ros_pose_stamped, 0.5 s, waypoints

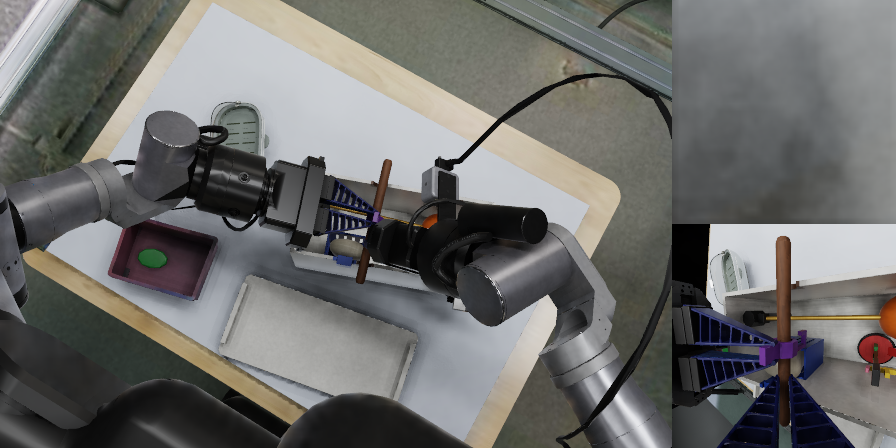R 317 84 167, 2 58 -82, 29 -79 -55, 11. L 344 104 179, 32 -89 -34, 94 34 -1, 14. Camera 149 44 1125, 17 10 -98, 50 -86 0
right_pose: {position: {x: 0.3169, y: 0.0843, z: 0.1674}, orientation: {x: -0.944, y: -0.134, z: -0.054, w: 0.298}}
right_gripper: {position: 0.0110}
left_pose: {position: {x: 0.3444, y: 0.1038, z: 0.1792}, orientation: {x: 0.468, y: 0.673, z: -0.334, w: 0.466}}
left_gripper: {position: 0.0135}

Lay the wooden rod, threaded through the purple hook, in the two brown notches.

right_pose: {position: {x: 0.3142, y: 0.0850, z: 0.1534}, orientation: {x: -0.944, y: -0.135, z: -0.051, w: 0.297}}
right_gripper: {position: 0.0244}
left_pose: {position: {x: 0.3451, y: 0.1065, z: 0.1652}, orientation: {x: 0.468, y: 0.676, z: -0.329, w: 0.465}}
left_gripper: {position: 0.0000}
